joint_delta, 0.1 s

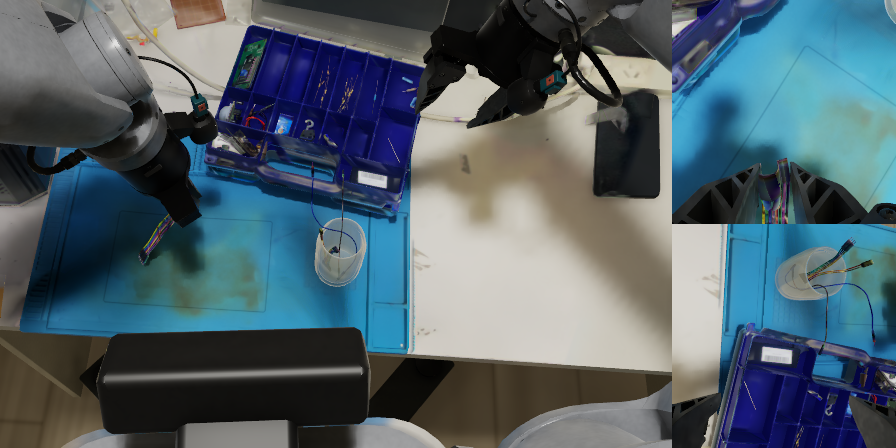R joints 24 -30 -24 -94 15 -59 67, 396 -193 222, -9 39 -92, 3 92 39, 62. L joints 139 75 -109 -109 -115 20 -15, 362 85 88, 3 -24 -97, -88 -47 9, 15. Camera 0 -16 846, 40 -8 -91, -5 -100 7

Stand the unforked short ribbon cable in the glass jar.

R500500500500500500500501 L460421495460555435454485
